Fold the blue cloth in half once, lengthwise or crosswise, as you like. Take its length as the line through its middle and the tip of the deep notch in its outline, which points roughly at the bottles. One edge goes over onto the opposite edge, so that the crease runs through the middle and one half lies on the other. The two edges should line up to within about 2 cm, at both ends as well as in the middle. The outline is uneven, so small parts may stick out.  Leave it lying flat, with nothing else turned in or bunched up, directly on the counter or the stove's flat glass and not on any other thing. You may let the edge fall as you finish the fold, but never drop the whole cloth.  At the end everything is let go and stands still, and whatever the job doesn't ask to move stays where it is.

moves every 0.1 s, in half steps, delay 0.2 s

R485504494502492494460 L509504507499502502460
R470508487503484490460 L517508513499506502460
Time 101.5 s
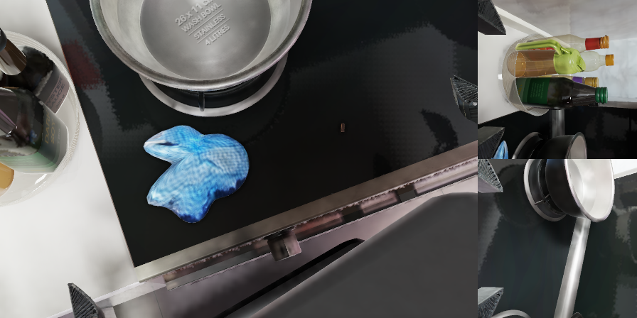C578 R566662316445558561575500567108e618619193 L442665250470531590595502531108e493609122

R445514474506470485460e566450537 L527514522499510502460e438512491
R433520466508462479460e581442558 L534518528499514504460e422516490
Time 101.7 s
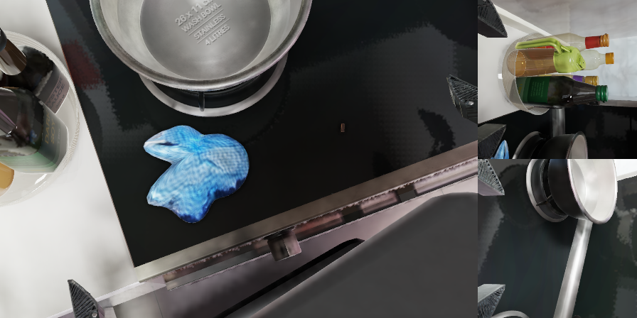C578 R563663315445559559571497570086e622616195 L443666251471531591595503530086e491610122

R427532457505456474460 L543520533499518504460
R422528459507454475469 L541522532498516506467
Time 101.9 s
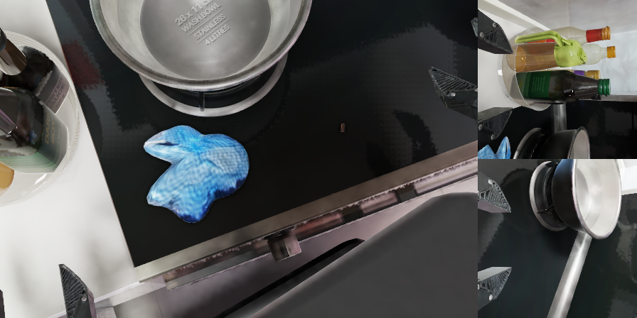C578 R559664313443560556564491576065e626613198 L445667253473531591596504527066e487611122

R422526461509454476483 L539522532498516506481
R425526462509454476494 L536522533497518503493e459532511
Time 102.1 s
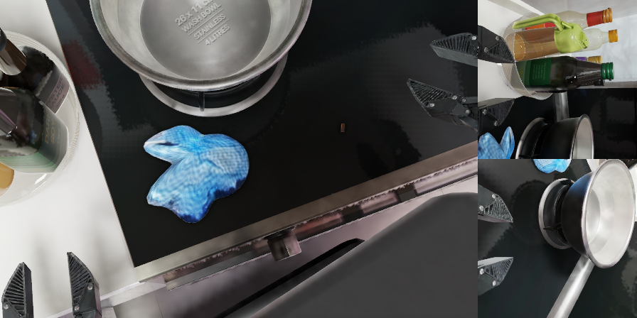C578 R552667310441564548550483585041e634610207 L449670256478531593598506521042e482613122

R427524463509454476500 L533520532499518504500e459532513
R429524465509454476500 L533518532498516506500
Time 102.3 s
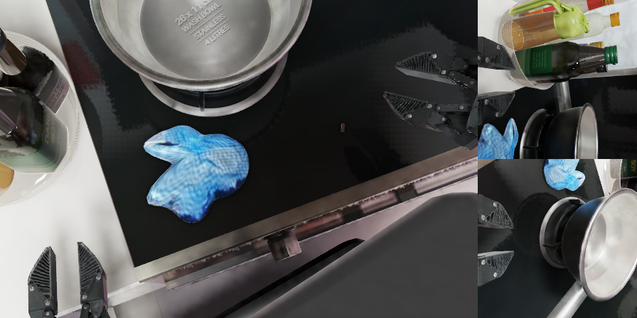C578 R545670306440569541534476591031e639608218 L453672259483531593599508515030e479617123

R430524468509454476500 L531522531498516506500
R433522471511454476500 L530520533498516506500
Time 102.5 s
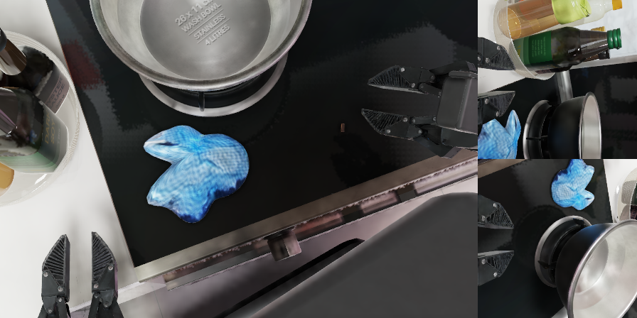C578 R538673302441573533517471594030e643608233 L456674263488532594599510509029e475620124

R435520473511454476500 L526522532498516506500
R438522476511452474500e435506673 L526518532499516504500
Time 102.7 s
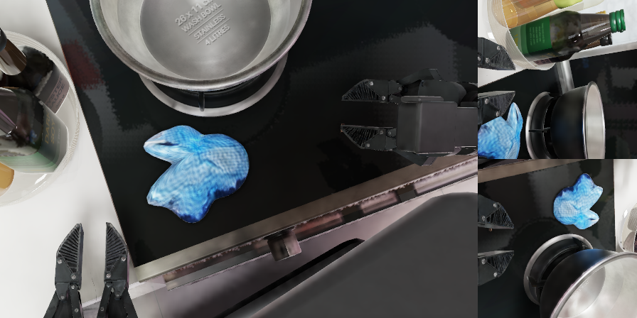C578 R532676299443578526499468595030e643609250 L460676266493532594599512503029e473623126

R442524484514452473500e418534635 L523520529498516506500
R440528483515448469500e402552618 L523520529498516506500
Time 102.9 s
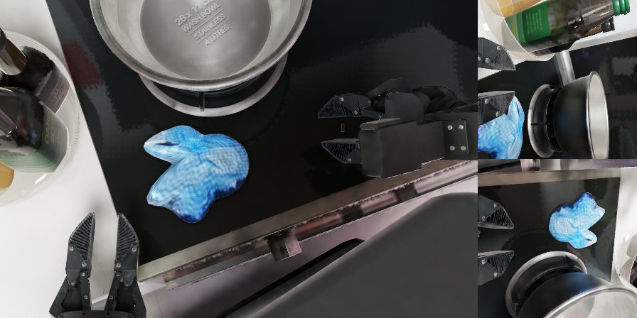C578 R526678295446582520483466593030e639609267 L462679269498533594599513498029e471626128

R436532478516442467500e386552618 L521522529498516506500
R430536474519436464500e371544620 L519520530498516506500
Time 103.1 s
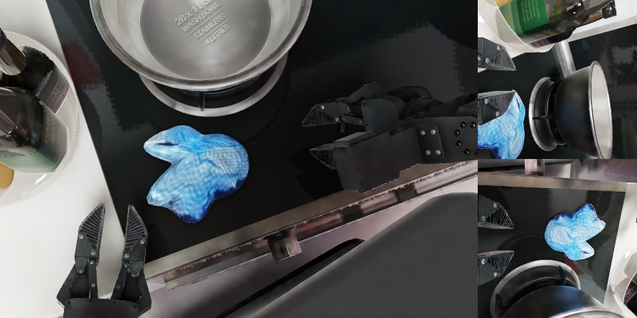C578 R522680294449585516470466589030e633612276 L465681272503534594599515492029e468629131

R432538475519434462500e364532615 L515520529498516506500
R436540478520432460500e360518608 L513520529498516506500
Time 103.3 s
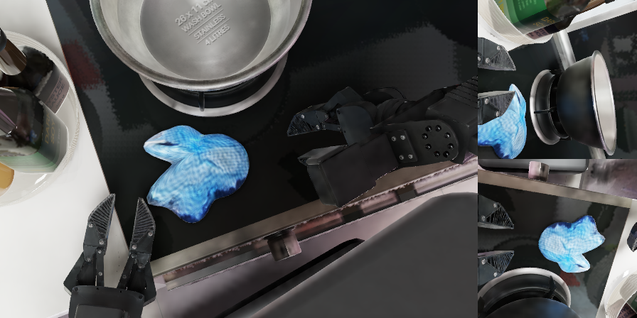C578 R517683292453588511456466583030e626616283 L467683274507535594598517486029e466632133

R443538482520438464500e371504590 L513522529498516506500
R453528491516450473500 L511520526498516506500
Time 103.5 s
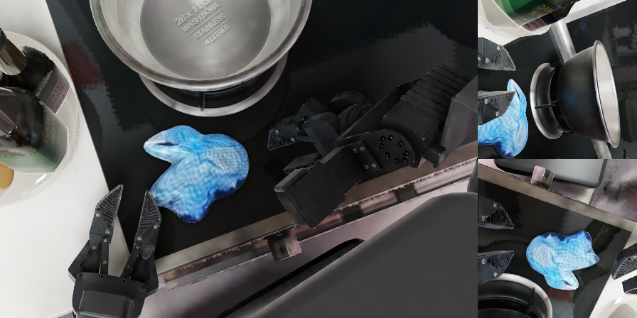C578 R512687289462592506437469571030e615620292 L469685277512535593596518480029e463635136

R467524493510462480500 L508516523498514506500
R469518500511470484500 L505514520499510504500
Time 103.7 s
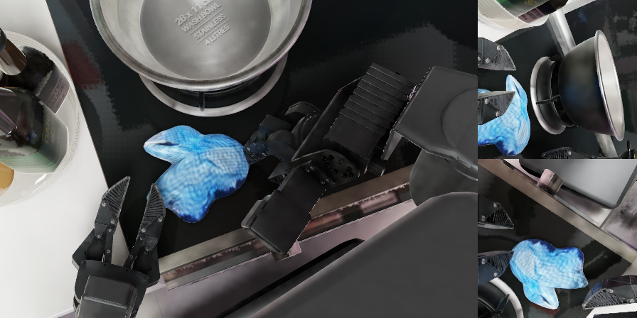C578 R506691286475597504417476551030e601620301 L470688280518536591594520473029e460638140

R480514498508478488500 L503510513499508502500
R484510498505484491500 L502508509499506502500
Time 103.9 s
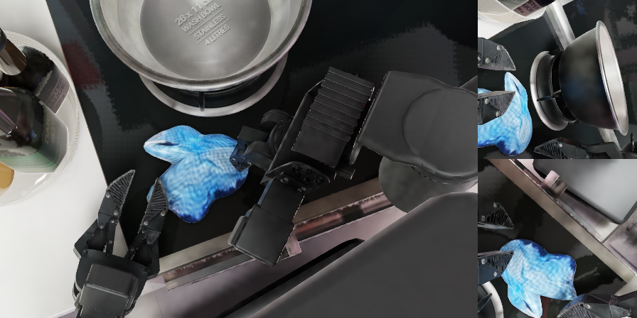C578 R503693285480598505411480540030e594620304 L471689283521537590593521470029e458639142

R494506500501492496500 L500504506
hold
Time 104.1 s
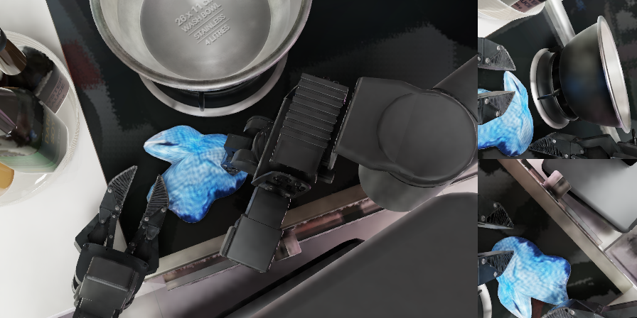C578 R502694285483598506408482536030e591619305 L471690283522537590592522468029e457640143

hold
hold
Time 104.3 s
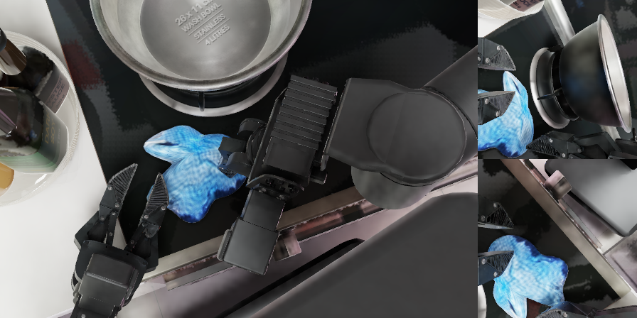C578 R501695285483598505407482533030e590619306 L471690284523538590592522468029e457641144

hold
R499504502501502498500 L504504501
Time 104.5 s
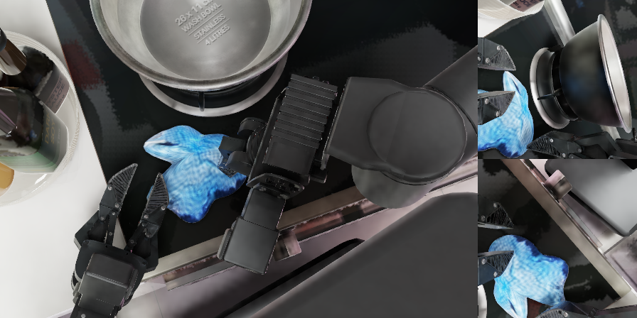C578 R501695285483598506407482533030e590619306 L471690284523538590592522467029e457641144

R498508501 L506508502501502502500
R496508499 L504508501
R498508499 L502508501
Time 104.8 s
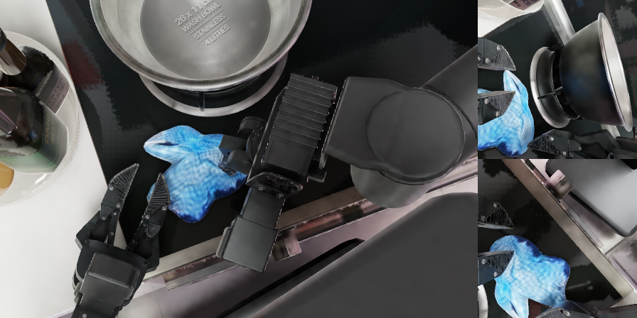C578 R501695285484599506408483534030e589619306 L472691284523537590591523467029e457641144

R499508498502502501500 L504510501500502500500
R499508498 L503510503
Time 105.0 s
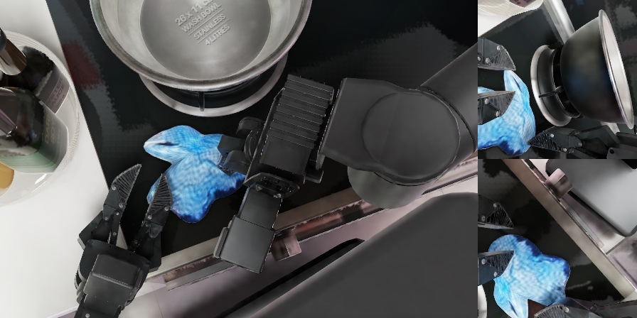C578 R501696285484599506408483534030e589620306 L472692284524537590591523466029e457641145

R499510496 L501510502
R499512498 L502510501
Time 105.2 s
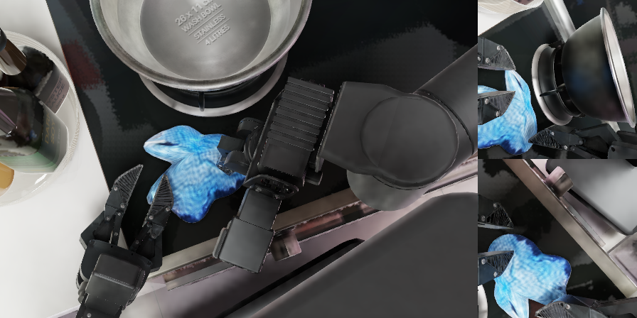C578 R501697285484598507408483535030e589620306 L472693284524537589591523466029e457641145

R499510496 L502508501
R499508496 L499508502
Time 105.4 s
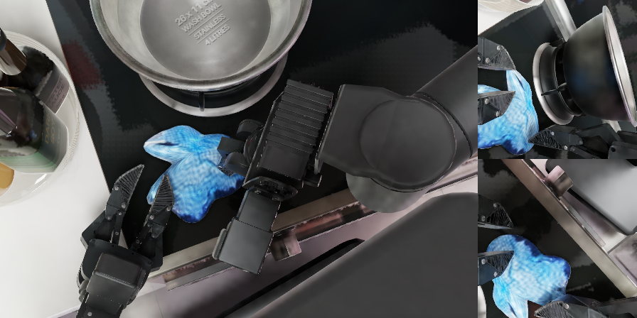C578 R500697286484598507408482535030e589621305 L473694284525537589591523465029e456642145

R499508498 L499508502
R499508498 L499508502
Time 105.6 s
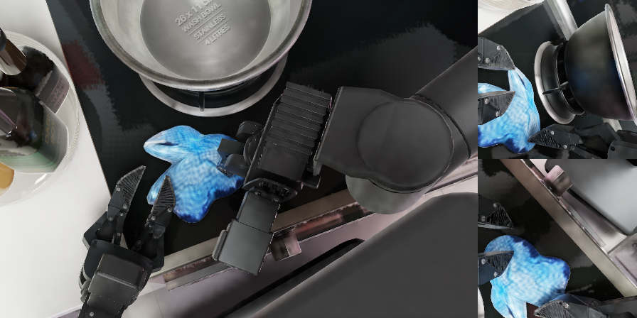C578 R500698285484598507408483535030e588621305 L473695284525537589591523465029e457642146

R499510498 L500508500
R499510498 L500510500
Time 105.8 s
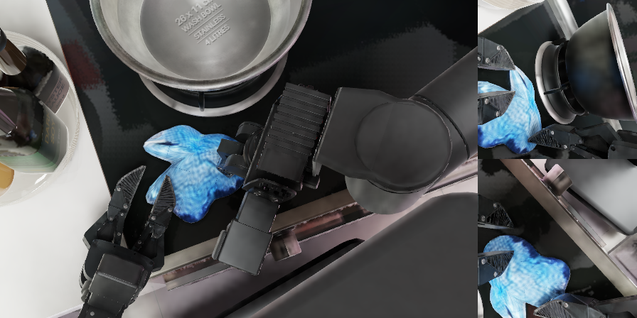C578 R500699285484598507408483535030e588621305 L473696284525537589591523465029e457642146

R501510496 L500512500
R500500500 L500500500
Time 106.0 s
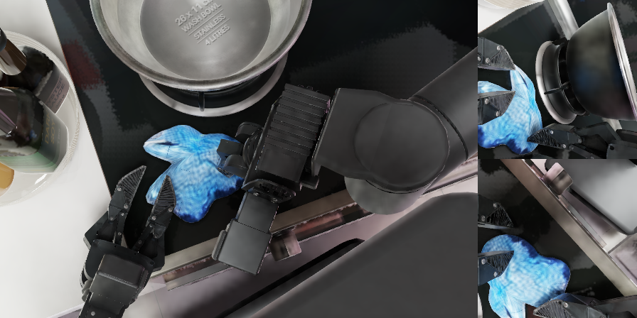C578 R500700286484598507408482535030e588622305 L473696284525537590591523465029e457642146

R500500500 L500500500
hold
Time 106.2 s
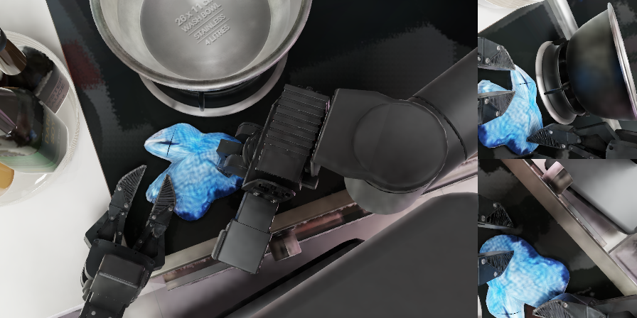C578 R500700286484598507408482535030e588622305 L473696284524537590591523466029e457642146

hold
hold
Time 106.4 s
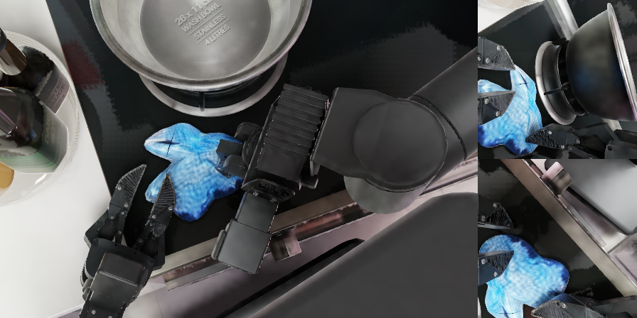C578 R500700286484598507408482535030e588622305 L473696285524537590591523466029e457642146

hold
hold
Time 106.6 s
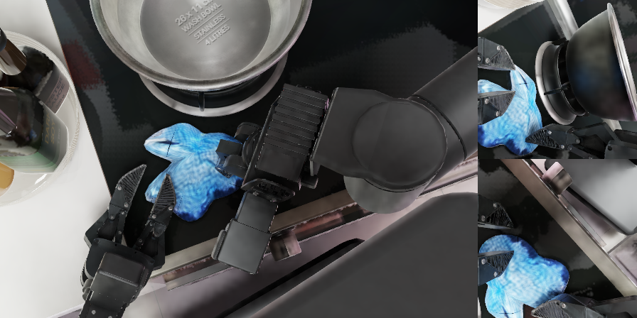C578 R500700286484598507408482535030e588622305 L473696285524537590591523466029e457643146

hold
R499498496500500500476
R498498493500500500476 L500504500
R500498494500500500483
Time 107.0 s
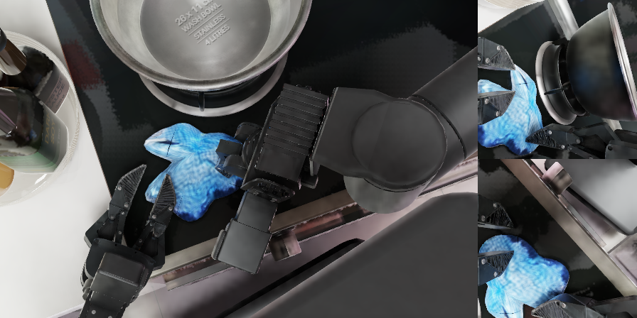C578 R500700286484598507408482535023e588622305 L473696285524537590591523466029e457643146

R497498495
R497498495
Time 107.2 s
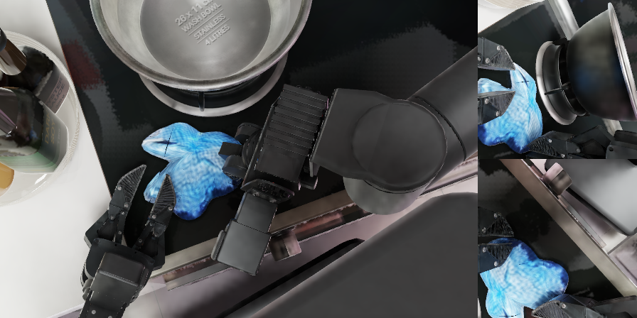C578 R500700285484598507408483535010e588622305 L473696285524537590591523466029e457643146

R497498495
R497498495
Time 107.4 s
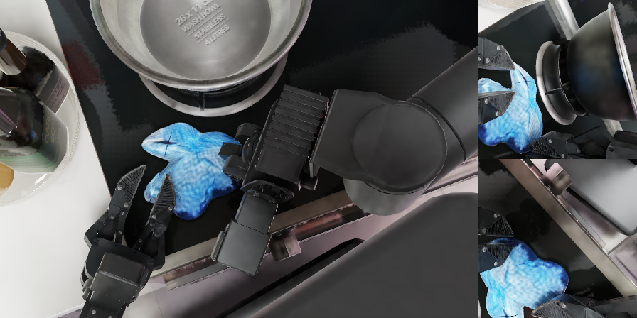C578 R500700285484598507408483535009e588622305 L473696285524537590591523466029e457643146

R497498497
R497498497
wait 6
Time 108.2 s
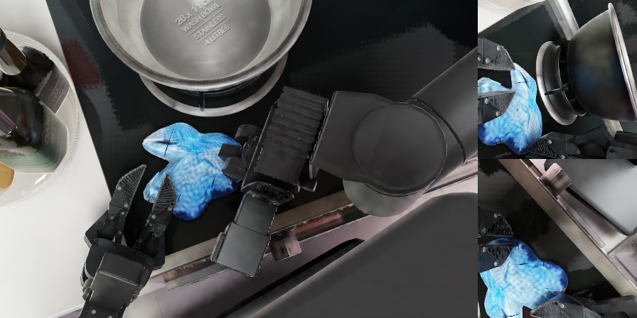C578 R500700285484598507408483535009e588622305 L473696285524537590591523466029e457643146

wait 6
R500484500501504498500
R498470501501508496500
R489456503502506492500
R483450508505500489500
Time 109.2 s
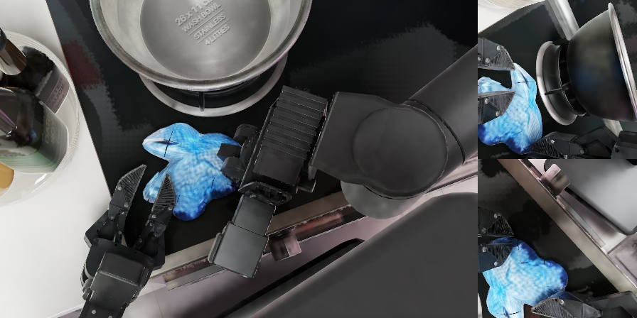C578 R500698285485599507409483537009e586622305 L473696285524537590591523466029e457643146

R469448514505496489500
R462452518505496489500
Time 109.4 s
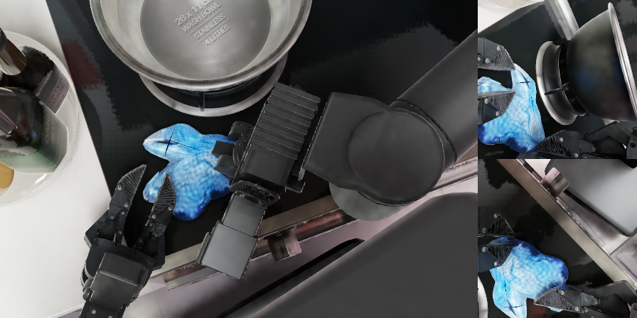C578 R499693284489599508408487538009e581620307 L473696285524537590591523466029e457643146

R452458522505494491500
R448466523503492490500e433454516
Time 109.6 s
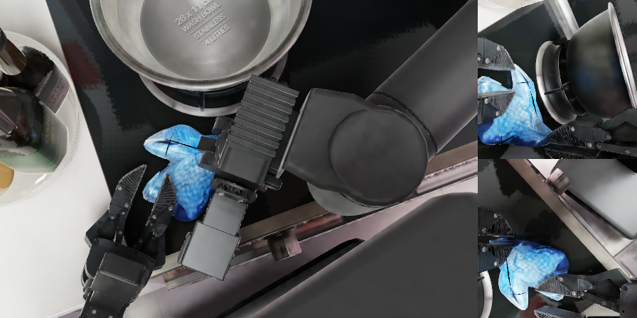C578 R496688285493599509407490536009e575617309 L473696285524537590591523466029e457643146

R445478524500494492500e436454513
R440484527502492492500
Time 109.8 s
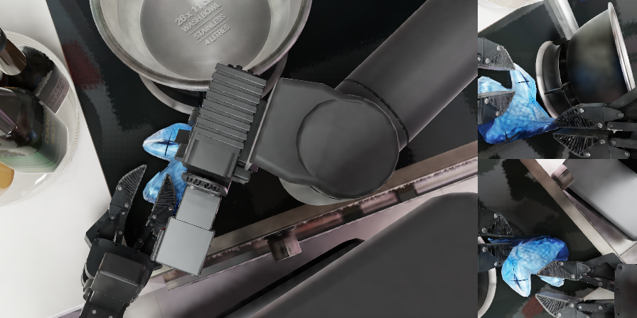C578 R491685287496599510406493533009e569614311 L473696285524537590591523466029e457643146

R447496525500494494500
R454502522498496493500
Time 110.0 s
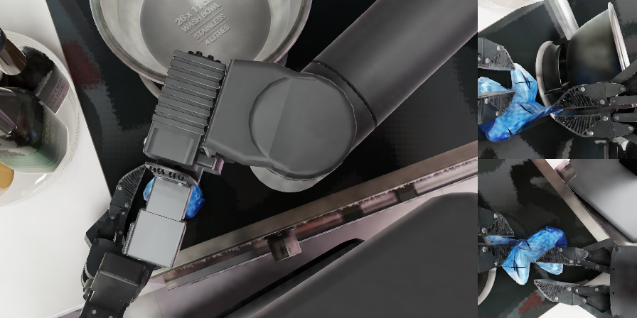C578 R484683289500600510404497529009e561609312 L473696285524537590591523466029e457643146

R464510519497498495500e463482498 L492492492
R466514517497498495500e467482499 L483482485
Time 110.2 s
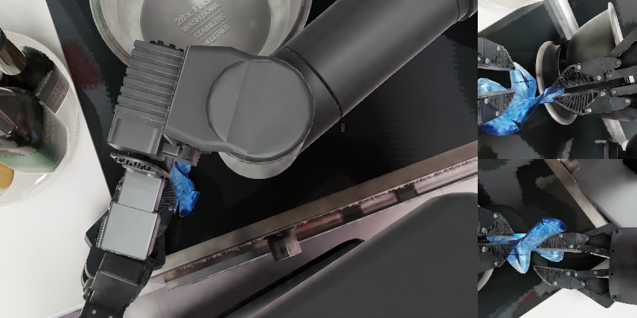C578 R480683290501600509404499527009e558608311 L473696285524537590591523466029e457643146

R474516520500498494500 L470478465
R478518519497500495500 L467480455
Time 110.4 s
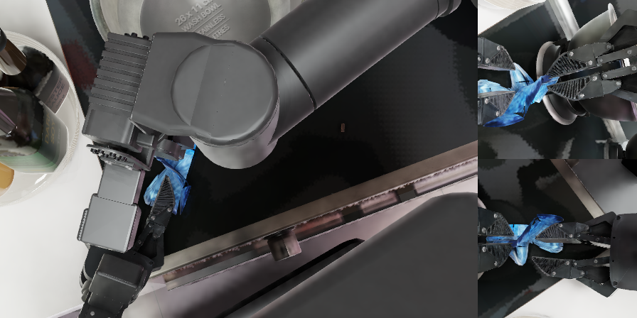C578 R476684291502600507403500525009e554607311 L472696284524537589591523466029e456642145

R486516515 L473486461
R492514512499500498500 L482486468
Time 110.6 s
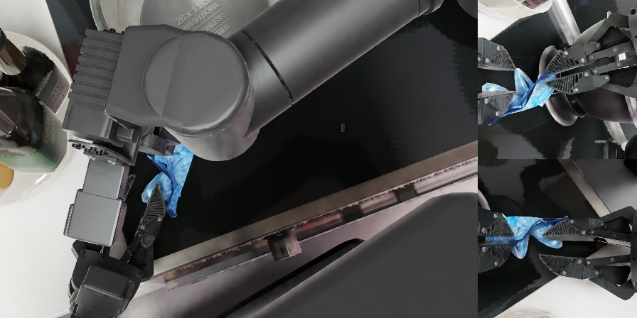C578 R472686292504600507403503523009e551607310 L468694278524538589591523466029e455638142

R496514507 L488484470
R495512509e488492499 L492486471
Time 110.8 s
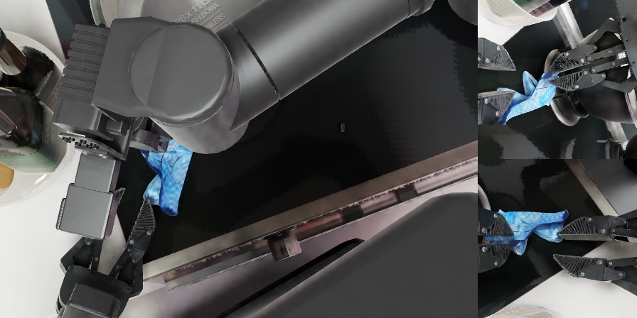C578 R471686293505600506403503523009e550607310 L466693276524538589591523466029e454636140

R498512508499502496500e488490499 L494488477
R499508512 L494490484
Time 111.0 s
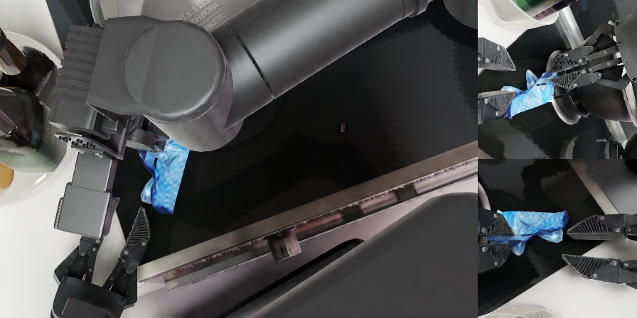C578 R470688293505600505403504522009e549607310 L465693272524538589591523465029e453633137

R500506508 L496490491
R502506507 L498488493
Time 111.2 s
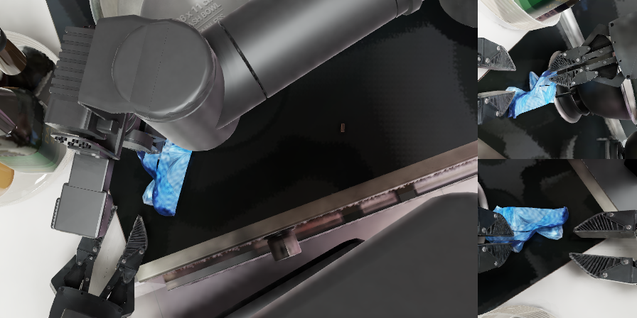C578 R470689293506600505402504522009e548606309 L465692270524538589591523465029e453631136

R502508507 L500486492
R500510506499500498500 L500488492
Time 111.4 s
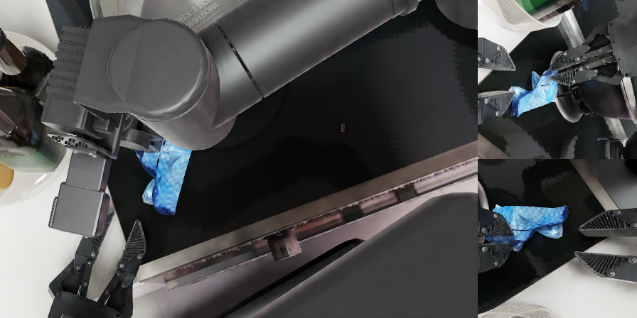C578 R469689294506600506403505522009e547606309 L464692269524538589591523465029e453630135

R500510506 L500488492
R500508508 L500488492
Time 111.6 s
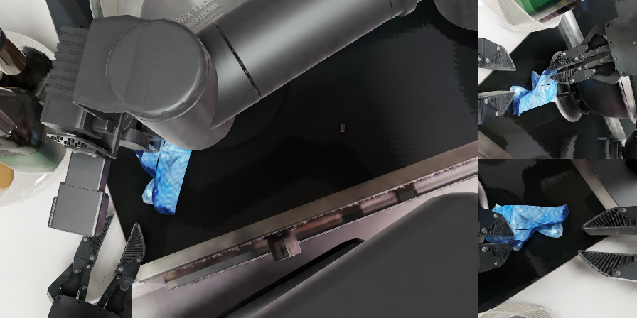C578 R469689294506600506402505521009e547606309 L464692268524538589591523465029e453629134

R502508507 L500488494
R503506505 L501490498
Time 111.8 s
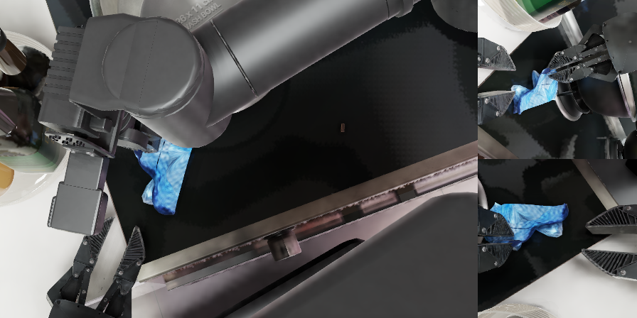C578 R468690294506600505402505521009e546607309 L464691267524538589591523465029e453629133

R505504505 L499490502
R505504505 L499490504
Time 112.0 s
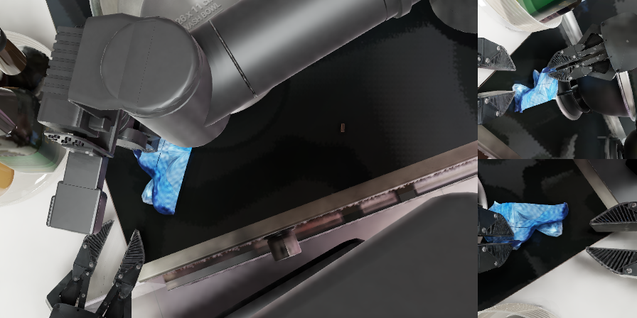C578 R468690294506600505402505521009e546607309 L464691266524538589591523465029e453628133

R505504505 L499490504
R505504505 L501492502
R505502505 L501494502
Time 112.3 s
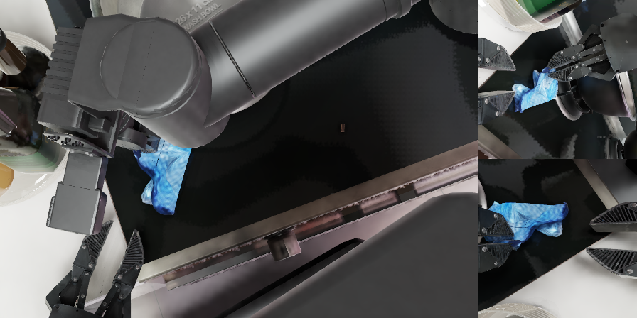C578 R468691294507600505402505521009e546607309 L464691266524538589591523466029e453628133

R503500505
hold
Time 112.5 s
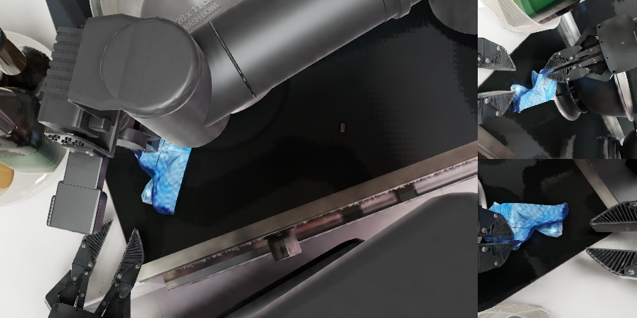C578 R468691294507600505402505521009e546607309 L464690266524538589591523466029e453628133

hold
hold
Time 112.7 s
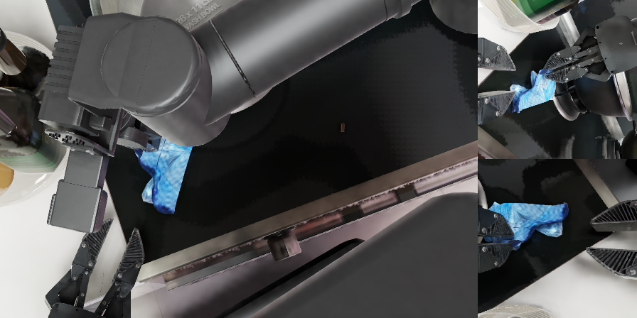C578 R469691294507600505402506521009e546607309 L464690266524537590591523466029e453628133

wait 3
R500500500501500498523
R500498500501500498523
